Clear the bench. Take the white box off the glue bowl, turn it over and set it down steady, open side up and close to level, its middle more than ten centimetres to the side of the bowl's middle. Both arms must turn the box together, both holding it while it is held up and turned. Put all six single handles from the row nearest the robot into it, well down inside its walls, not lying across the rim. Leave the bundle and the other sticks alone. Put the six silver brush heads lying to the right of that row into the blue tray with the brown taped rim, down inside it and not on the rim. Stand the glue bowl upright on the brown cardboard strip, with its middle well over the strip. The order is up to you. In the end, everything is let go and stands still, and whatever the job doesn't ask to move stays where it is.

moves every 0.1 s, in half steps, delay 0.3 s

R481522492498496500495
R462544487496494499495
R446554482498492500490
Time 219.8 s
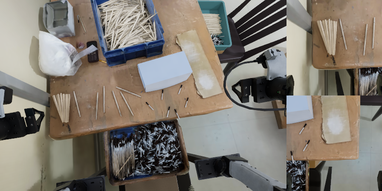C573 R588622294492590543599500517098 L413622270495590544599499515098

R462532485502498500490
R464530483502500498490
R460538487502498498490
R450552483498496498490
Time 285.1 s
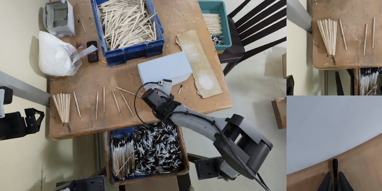C573 R526692310507576564599502486007 L413622270495590544599499515098

R512524480491500496500
R511524482492498497500
R506488456492498497505
R502454431491498494500
R496452412492496499500
R473452416499492508500
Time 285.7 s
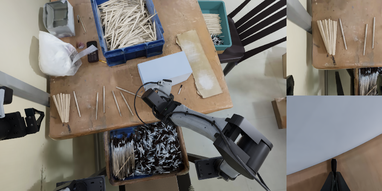C573 R526692310507576564599502486004 L413622270495590544599499515098

R473464416500490510500
R485476438501494508500
R487480437499492506500
R485480428497490506500
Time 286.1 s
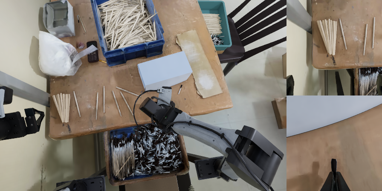C573 R526688297508581559600496492004 L413622270495590544599499515098

R481480413495486505500
R483480436499492508500
R485482436499492508500
R487484428497492506500
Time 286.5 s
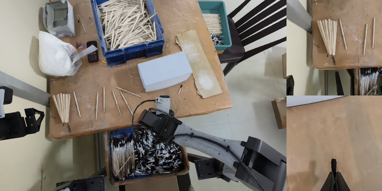C573 R524687285504582556600495499004 L413622270495590544599499515098

R483484414495488505500
R485484438497492508500
R484492440497492508500
R482500432497490506500
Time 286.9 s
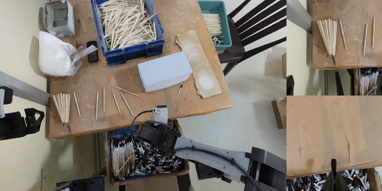C573 R521686274500584554600495507004 L413622270495590544599499515098

R479506417495486503500
R487502439495492505500
R486524455495494503500
R481546462494492501500
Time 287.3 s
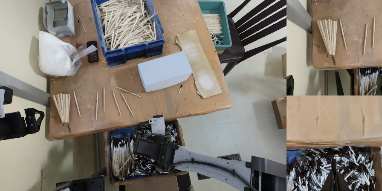C573 R517687263495586551599497515004 L413622270495590544599499515098

R473566457494486499500
R484552465494490497500
R487552473494490497500
R477560482496490499500
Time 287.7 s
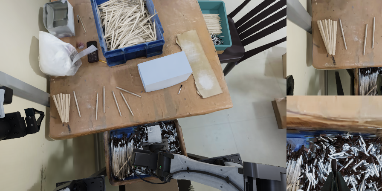C573 R512691256490587548598499521004 L413622270495590544599499515098

R475576479494486497500
R489560480495486493500
R489556480499490496500
R481562482500494498500
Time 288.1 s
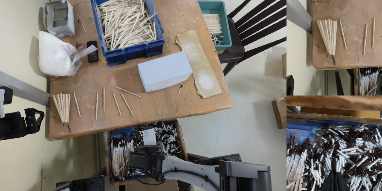C573 R507702253487589545597501525004 L413622270495590544599499515098

R481574480
R484554485
R476536489
R465526494502500509500
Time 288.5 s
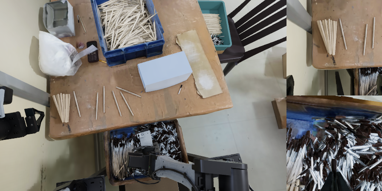C573 R506714250488590542596499529004 L413622270495590544599499515098

R469528494502500509500
R477526494503500507500
R479520492
R479512494
